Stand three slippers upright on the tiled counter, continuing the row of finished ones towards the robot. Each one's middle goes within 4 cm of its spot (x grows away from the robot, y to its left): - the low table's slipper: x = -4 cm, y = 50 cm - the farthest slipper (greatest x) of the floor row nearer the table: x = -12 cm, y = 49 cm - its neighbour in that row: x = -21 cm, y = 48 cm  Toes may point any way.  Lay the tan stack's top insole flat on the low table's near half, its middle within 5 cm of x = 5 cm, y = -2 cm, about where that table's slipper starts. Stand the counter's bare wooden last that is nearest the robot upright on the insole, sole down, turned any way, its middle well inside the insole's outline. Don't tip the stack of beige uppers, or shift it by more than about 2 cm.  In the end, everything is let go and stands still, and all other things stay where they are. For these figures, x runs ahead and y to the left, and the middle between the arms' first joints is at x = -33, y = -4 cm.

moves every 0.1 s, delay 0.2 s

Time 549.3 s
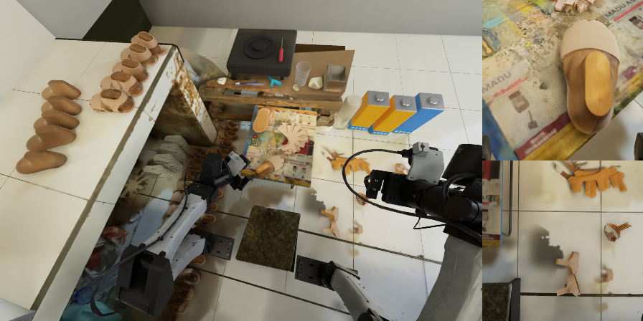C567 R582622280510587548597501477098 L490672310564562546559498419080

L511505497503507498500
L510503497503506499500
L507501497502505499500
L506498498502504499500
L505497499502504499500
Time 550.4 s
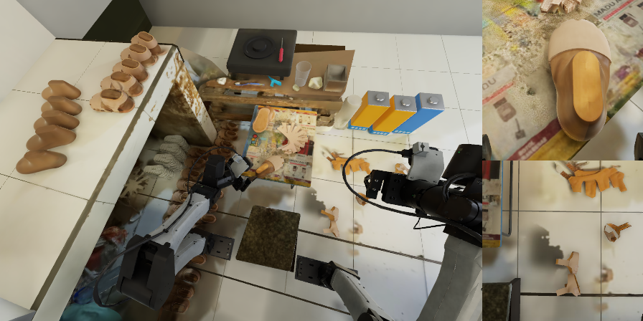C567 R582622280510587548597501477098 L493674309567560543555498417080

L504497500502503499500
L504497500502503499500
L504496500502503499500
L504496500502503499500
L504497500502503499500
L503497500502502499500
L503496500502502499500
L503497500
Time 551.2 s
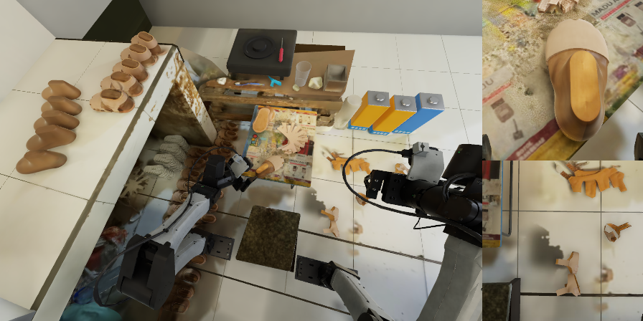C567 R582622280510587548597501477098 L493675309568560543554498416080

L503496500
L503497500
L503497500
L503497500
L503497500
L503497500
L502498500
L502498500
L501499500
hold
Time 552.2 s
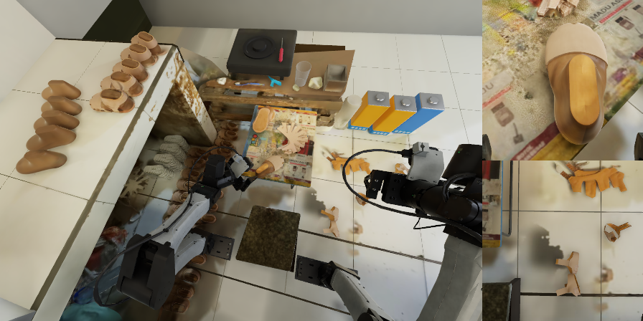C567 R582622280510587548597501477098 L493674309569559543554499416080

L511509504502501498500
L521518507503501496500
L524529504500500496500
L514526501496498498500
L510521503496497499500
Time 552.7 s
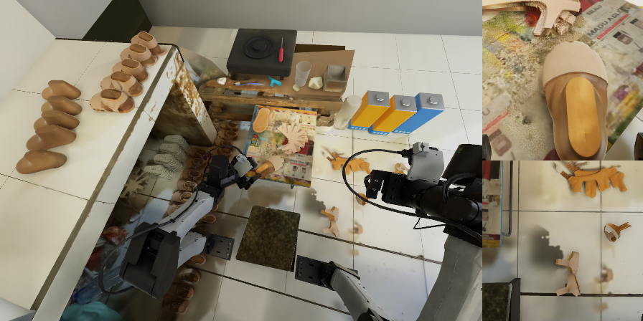C567 R582622280510587548597501477098 L499676311573553544550503413080

L510516506499496498500
L510516505499497498500
L507517503497496499500
L505514504498496500500
L504511504498496500500
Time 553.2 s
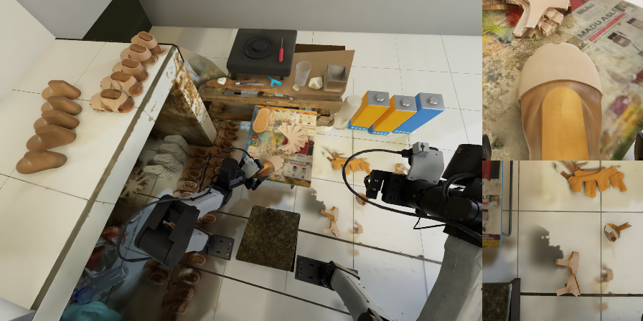C567 R582622280510587548597501477098 L506683312575550543549502413080

L503510504498497500500
L503509504499497499500
L504508505500497499500
L503508504499497500500
L500507503498497501500
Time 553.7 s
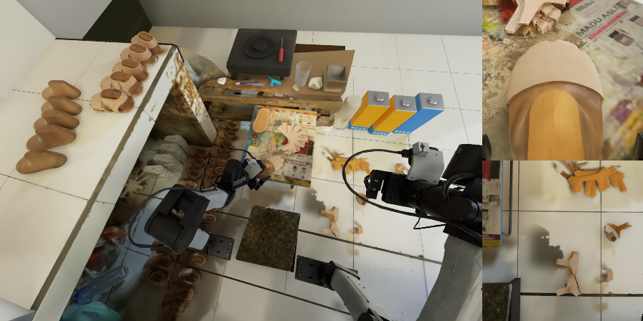C567 R582622280510587548597501477098 L509686313576548544549501413080

L499503504499497500500
L499501504500497500500
L499501504499497500500
L499502503499497500500
L498502503499497500500
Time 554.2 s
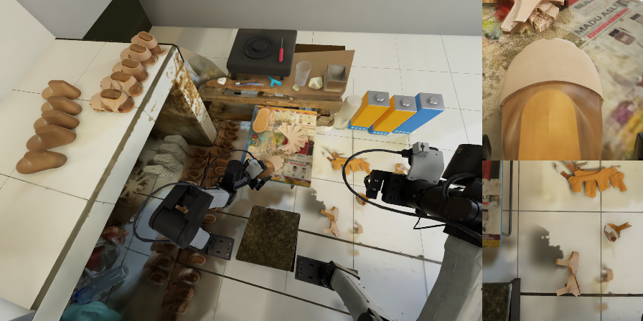C567 R582622280510587548597501477098 L509687313576548544549501413080

L498502503499497501500
L498502503499497501500
L498502503
L498502503
L498502503
L498502503
L498502503
L499502502
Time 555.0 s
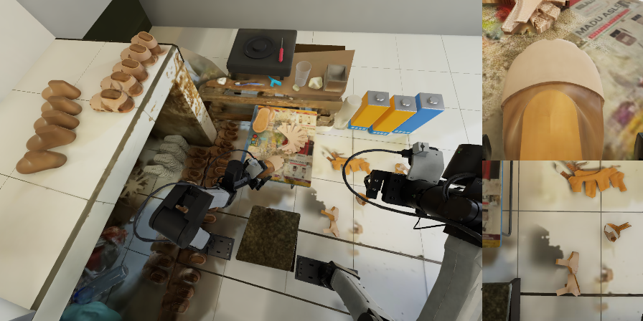C567 R582622280510587548597501477098 L509687313576548544550501413080

L500501501
L500501501
hold
hold
L500500500500500500460
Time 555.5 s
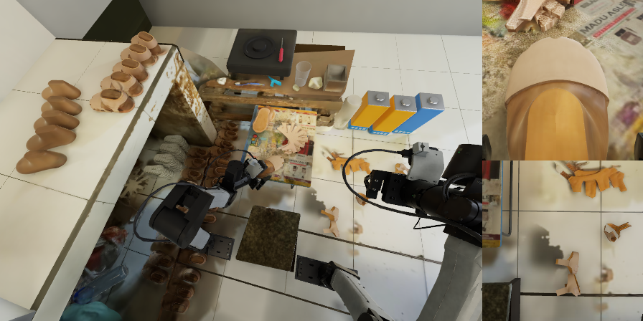C567 R582622280510587548597501477098 L509688314575548545551501414080

L500500500500500500460
L500500500500500500460
L501500500500501500460
L501500500500501500460
L501500500500501500460
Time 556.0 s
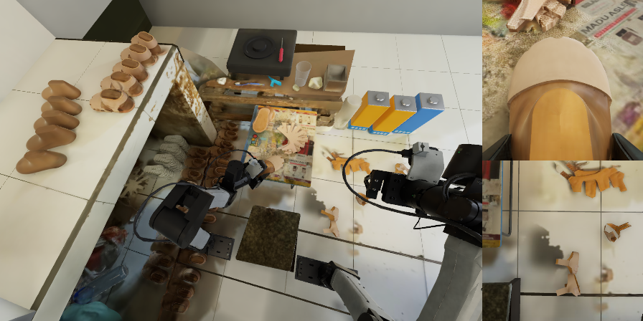C567 R582622280510587548597501477098 L509688314575548546552501414054

L500485500
L500470500
L496445502502497499490
L494424508506493497490
L499429515510494494490
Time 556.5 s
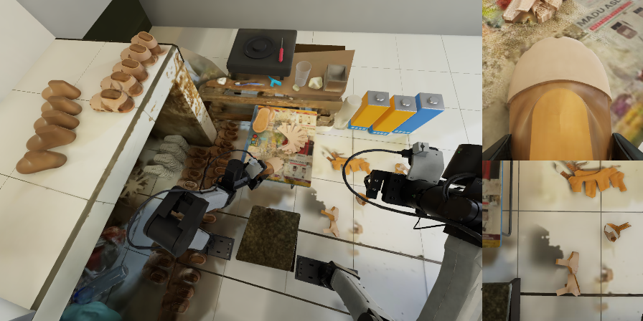C567 R582622280510587548597501477098 L507687311573554542552497415054

L493425521513488493490
L482432517508481496490
L472428517507475496490
L482434521511481495490
L480434520511479495490
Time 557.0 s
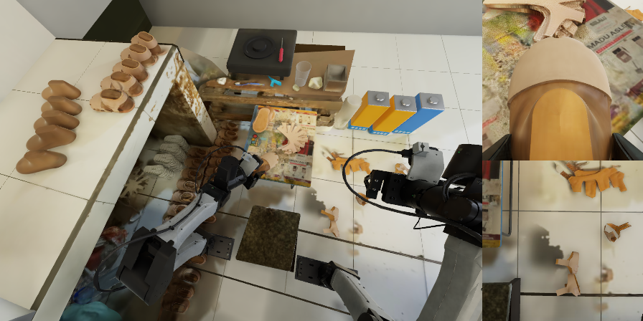C567 R582622280510587548597501477098 L500667311564556553565498424054

L473439516507477496490
L468429515508473496490
L478434516511479495490
L476433516512478495490
L470436512509476496490
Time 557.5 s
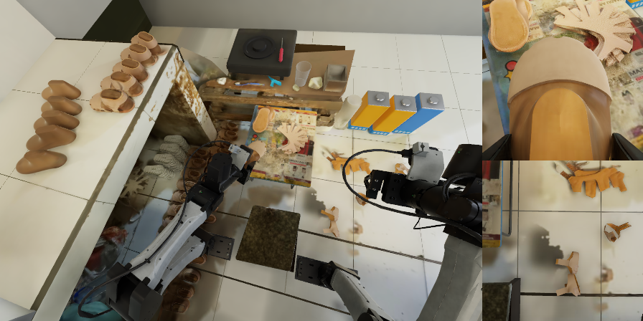C567 R582622280510587548597501477098 L492653315549554568581501441054

L464428512509472496490
L474434511511479495490
L472433511512478495490
L467438507509476496490
L461431507509472496490
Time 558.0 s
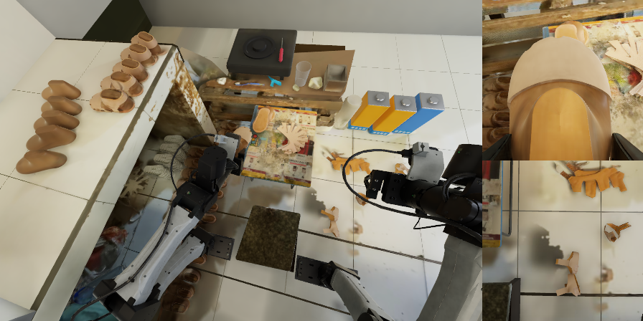C567 R582622280510587548597501477098 L483637319529552580593503464054

L458429508511470496490
L455433508511469497490
L452438506510468498490
L450440504510468498490
L448442502511467498490
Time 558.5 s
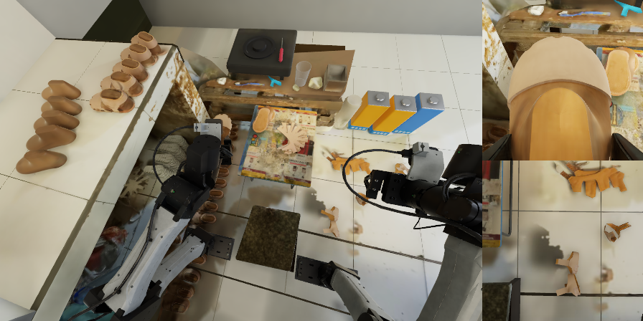C567 R582622280510587548597501477098 L470619321503550586600505493054

L445444500512467499490
L444446499512467499490
L443448497511467500490
L443449496511467500490
L444451495512467501490
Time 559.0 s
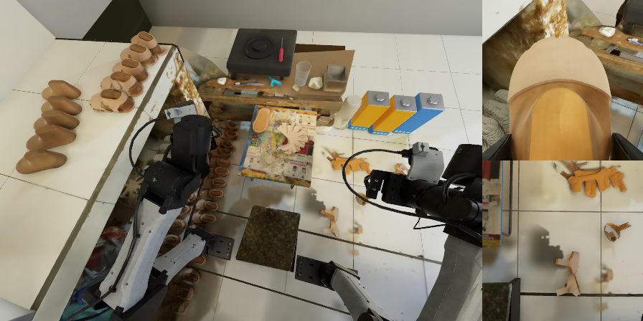C567 R582622280510587548597501477098 L452603323468546583594507532054

L445454494512468501490
L446457492511469501490
L457464492510476501490
L458467492510477501490
L454470491508476502490
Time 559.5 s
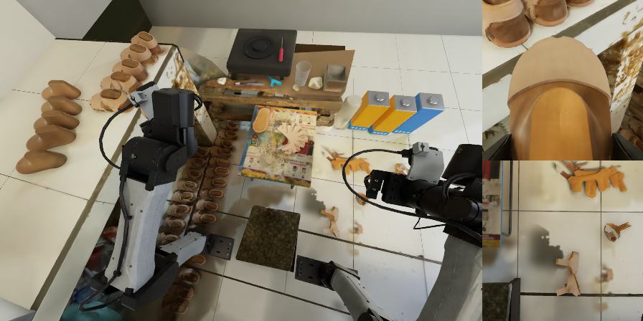C567 R582622280510587548597501477098 L435593324442543570579508561054

L459473492508478502490
L458476492508478502490
L455477492507477502490
L457478491507479502490
L457481492507479502490
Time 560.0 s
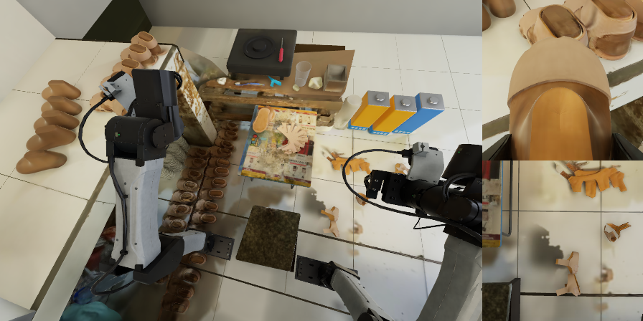C567 R582622280510587548597501477098 L420588325427541554562507578054

L455483491506478502490
L456484491506479502490
L457492494505479502490
L457498494505480501490
L459501494505481500490
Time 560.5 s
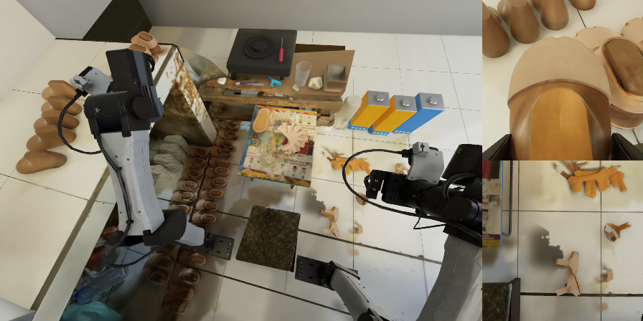C567 R582622280510587548597501477098 L404587326416542535541507591054

L471506494504487500490
L483507495505492499490
L491508494504496499490
L493505491504497499490
L494499488505497500490
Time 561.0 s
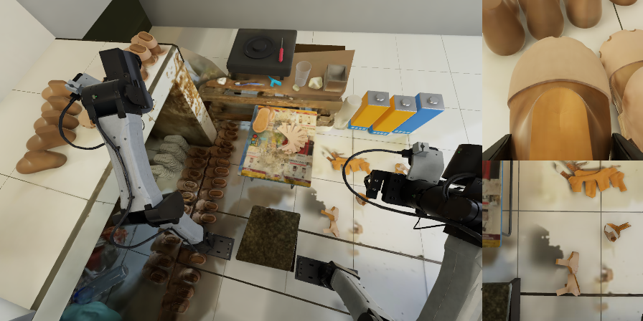C567 R582622280510587548597501477098 L392596329414547521527507596054

L494494486505497501490
L494494486504497501490
L494497488503497501490
L493499488502497500490
L493502489
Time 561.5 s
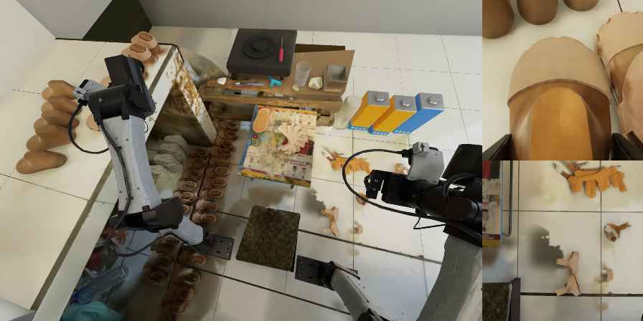C567 R582622280510587548597501477098 L392599329415548522527503596054

L493502490
L493502490498497500490
L493502490497498500490
L493502490498498500490
L493502490498498500490
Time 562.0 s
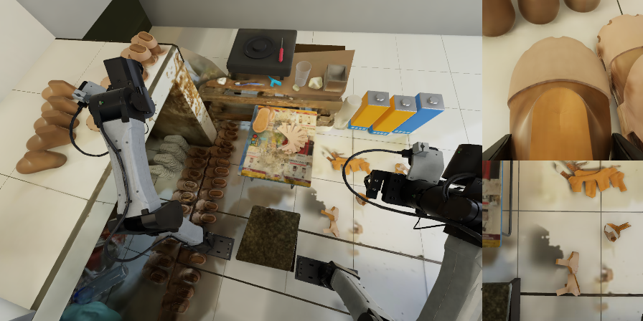C567 R582622280510587548597501477098 L392599329415548523527500596054

L493502490497498500490
L493502490497498500490
L493502490497497500490
L493502490497497500490
L493501491497497500490
L493501491498497500490
L496500496499499500527
L500500500500500500527
L512479499500499504523
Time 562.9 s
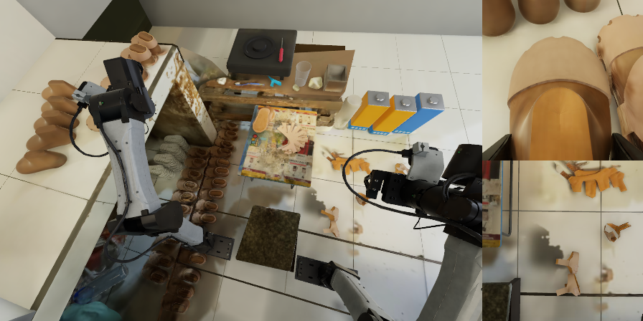C567 R582622280510587548597501477098 L392599329415548523527500596056

L523458499500498509500
L532453501505504511500
L533460499509508510500
L524471492505508507500
L524477484503512505500
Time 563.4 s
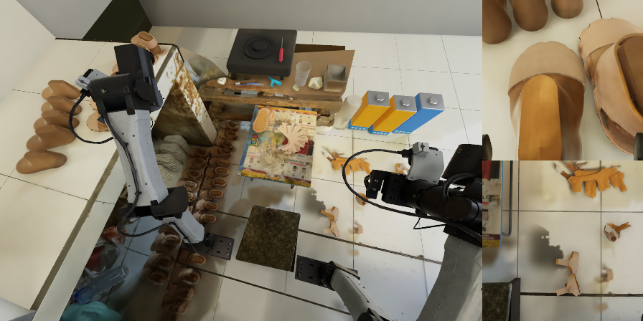C567 R582622280510587548597501477098 L403592332415545528533504594079

L527484485502516504500
L534491484499521503500
L537494486497524502500
L538501490495525501500
L539506495494526501500
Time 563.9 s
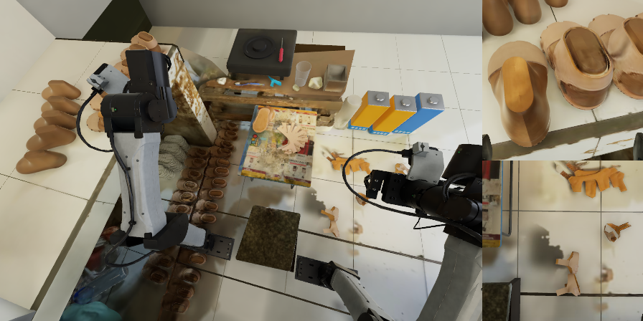C567 R582622280510587548597501477098 L415587329422540547551500586079

L540512500494526500500
L540515503494526500500
L527511501495519500500
L526513503494518500500
L528516505495519499500
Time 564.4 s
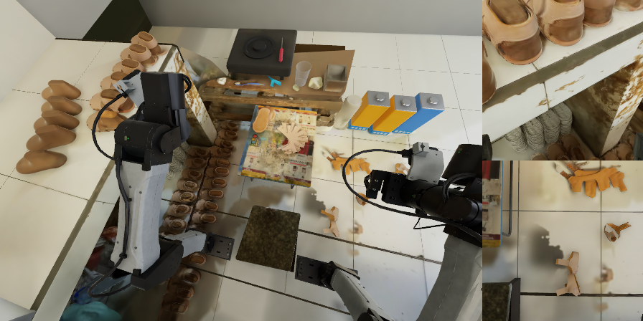C567 R582622280510587548597501477098 L432591329441544568576502565079

L526514504496517499500
L527517505495517499500
L529518507495518499500
L527518507496517499500
L528520508495518499500
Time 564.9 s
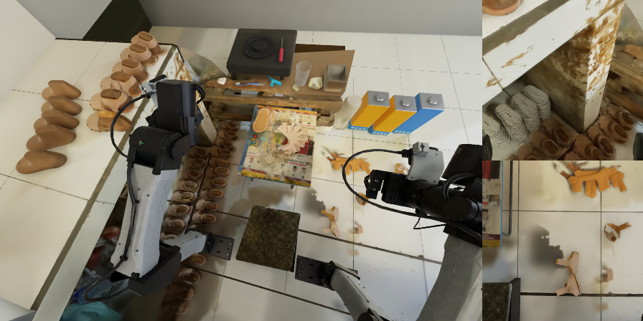C567 R582622280510587548597501477098 L443599333458551575588505547079

L529521508495519498500
L528518507496518498500
L530520508495519499500
L532522509495520499500
L530522509495518499500
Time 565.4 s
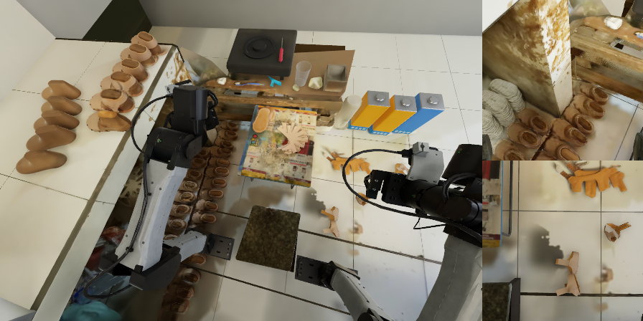C567 R582622280510587548597501477098 L454609337476557578596505527079

L530526511494518499500
L532529514493518499500
L532531515493519500500
L533533515493518500500
L532533515493518500500
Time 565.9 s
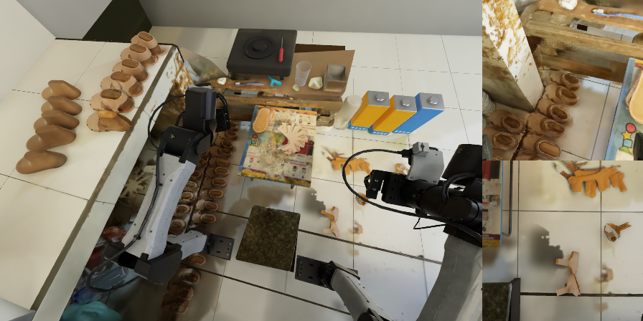C567 R582622280510587548597501477098 L466618342494563577600503506079

L531533516493517500500
L523525511495513500500
L523526512495512500500
L524526514496512500500
L526531518495513501500
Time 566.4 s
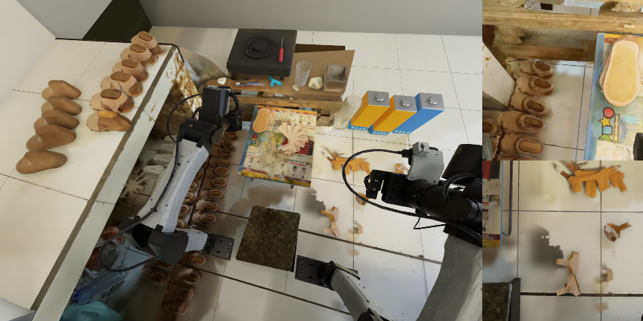C567 R582622280510587548597501477098 L477632349508570571599502487079

L521524513496510501500
L520520515497510500500
L521517519499509500500
L524520523499510500500
L520513519500508500500
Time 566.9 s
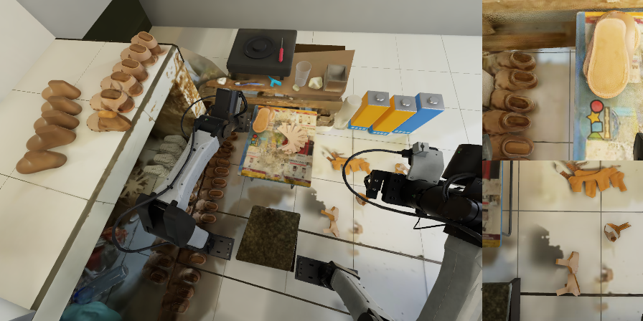C567 R582622280510587548597501477098 L484646354515576563597501476079

L520510519500508500500
L522509523501508499500
L524513526500509499500
L520512520500508500500
L518509518501507500500
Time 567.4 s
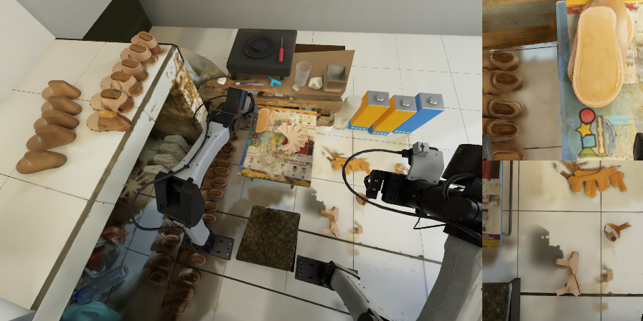C567 R582622280510587548597501477098 L491658361519580556595500468079

L516503517502507499500
L516501517502506499500
L514501516502506499500
L512500514502505499500
L511499511502505499500
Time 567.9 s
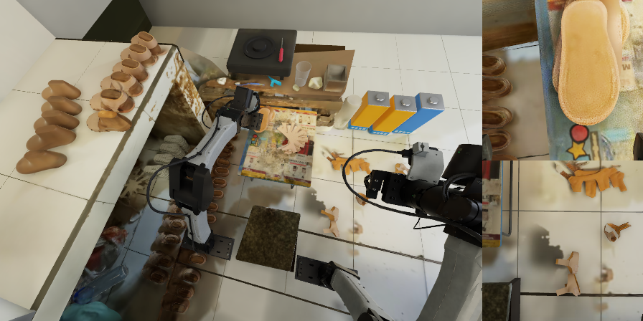C567 R582622280510587548597501477098 L496665366521583552592500462079

L510497510502504499500
L510497510502504499500
L510497510502504499500
L509498509501504499500
L508497507501503499500
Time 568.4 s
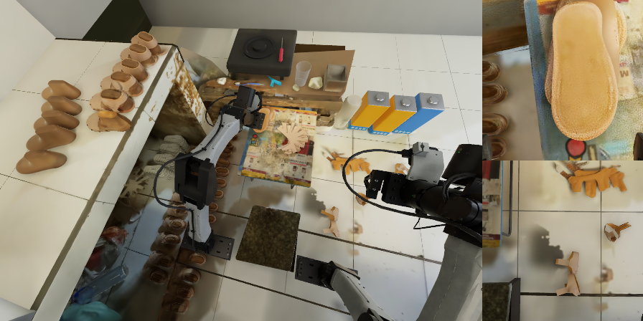C567 R582622280510587548597501477098 L498668368523583551591500459079

L506494506502503499500
L505492505502502499500
L505492504502502499500
L505492505
L504492504
L504493504
L504493504
L504493504
L504493504
L504493504
L504493504
L503494503
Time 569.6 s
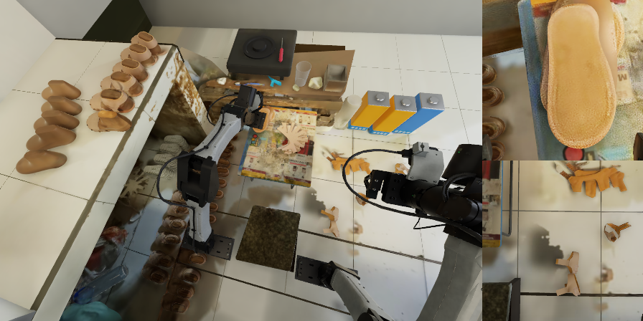C567 R582622280510587548597501477098 L499669369524583550591499458079

L502497502
L502499501
hold
hold
hold
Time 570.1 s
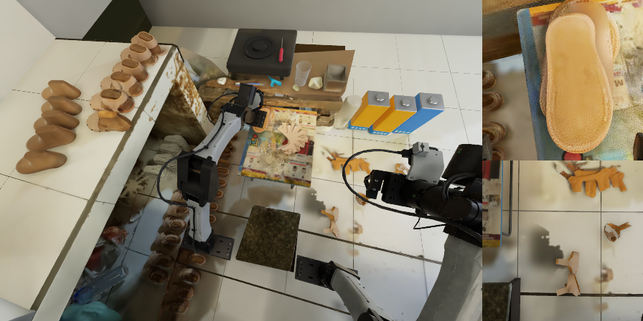C567 R582622280510587548597501477098 L500667370525582551590499457079

hold
L505514500497500502513
L509528499494499504512
L511536499492499505506
L507529499494498504500
L502520503497497503500
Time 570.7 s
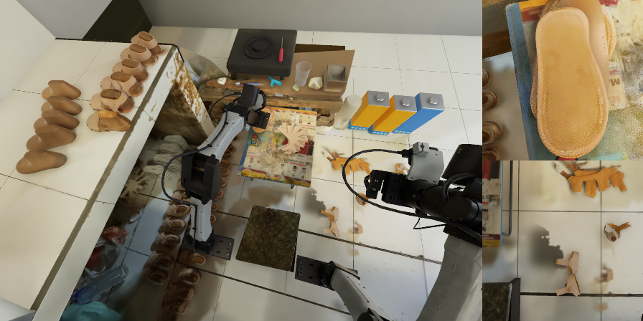C567 R582622280510587548597501477098 L504674369524586545589499455091

L500513506499496502500
L500513506500496502500
L499515503499496502500
L499514503499496502500
L499510504500496502500
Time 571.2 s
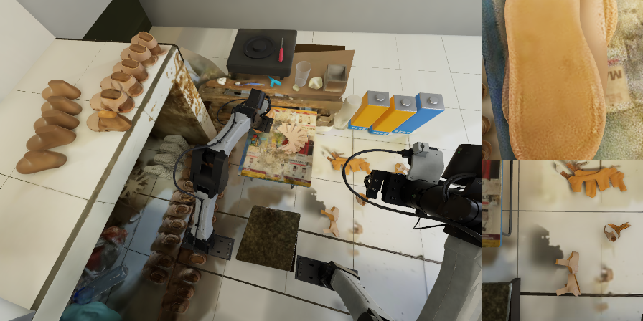C567 R582622280510587548597501477098 L506682369522588542589499455091

L499508505501497501500
L499507505501497501500
L499507505501497501500
L499507505501497501500
L499504505501497501500
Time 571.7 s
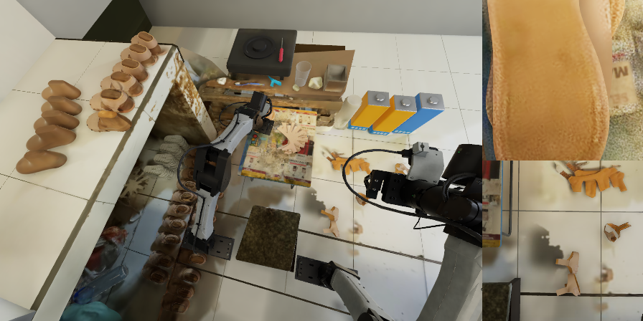C567 R582622280510587548597501477098 L506687369520590539590499456091

L499500505502497501500
L498498505502497501500
L498499504502497501500
L497499504501497500500
L497500503501497500500
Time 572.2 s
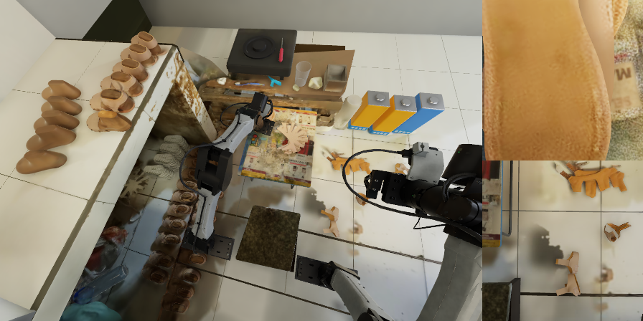C567 R582622280510587548597501477098 L507688370520590539590500456091

L497500503501497500500
L497500503501497500500
L497500503501497501500
L497500503501497501500
L497500503
L497500502
L498500502
L498500502
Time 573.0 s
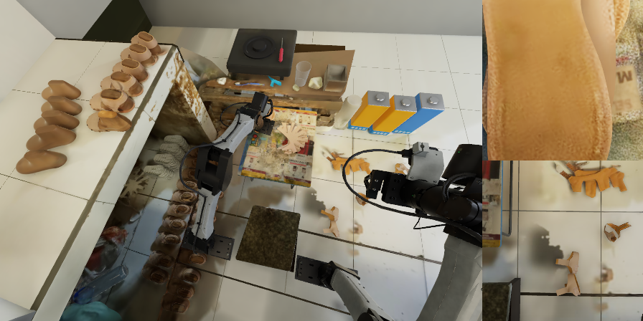C567 R582622280510587548597501477098 L507688370519590540590500457091

L498500502
L499500502
hold
hold
hold
hold
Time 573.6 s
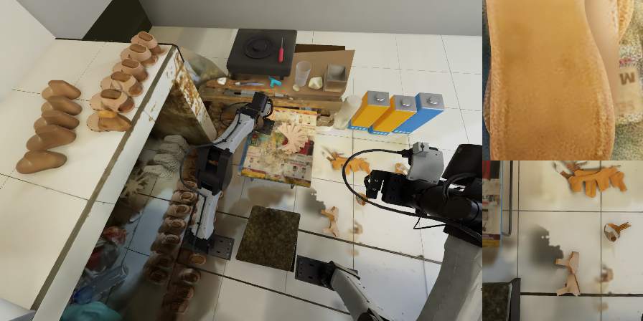C567 R582622280510587548597501477098 L506688370519590540590500457091

hold
hold
hold
hold
L500500500500500500467
L501500500500501500467
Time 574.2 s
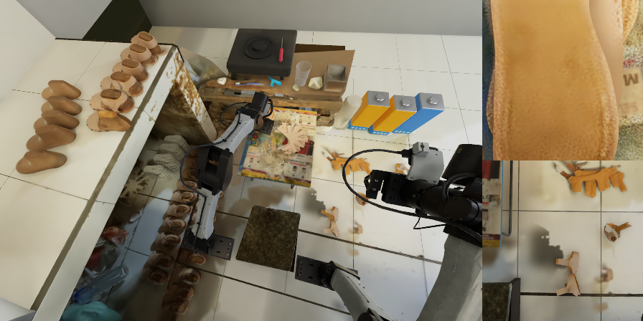C567 R582622280510587548597501477098 L506688371518590541591501458091

L501500500500501500484
L501500500500501500493
L501500499500500499493
L501500499500500499493
L501487500502500499490
